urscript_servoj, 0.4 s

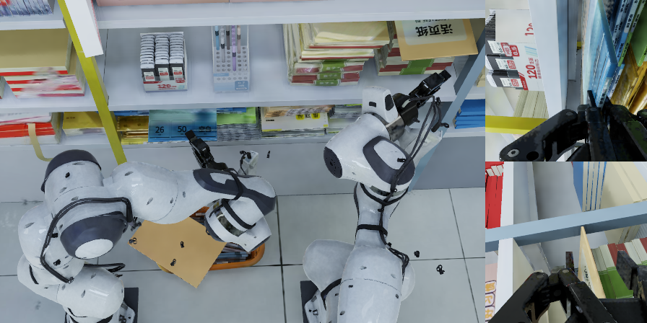R joints -17 -68 1 -161 -87 145 7, 357 -521 187, 61 -79 -8, 6 15 -99, 48. L joints -25 6 -46 -142 85 77 119, 387 59 -68, 87 49 6, 7 0 -100, 7. Camera -415 -46 1306, 46 -2 -89, -4 -100 0
servoj([-0.2941, -1.1794, 0.0113, -2.8168, -1.5271, 2.5291, 0.1192]) # right
rq_move(115) # right
servoj([-0.4360, 0.1070, -0.8077, -2.4855, 1.4866, 1.3487, 2.0753]) # left
rq_move(235) # left

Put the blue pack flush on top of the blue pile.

servoj([-0.2925, -1.1921, -0.0012, -2.8181, -1.5565, 2.5481, 0.1222]) # right
servoj([-0.3861, 0.1430, -0.7545, -2.4395, 1.5544, 1.3924, 2.1109]) # left
rq_move(254) # left
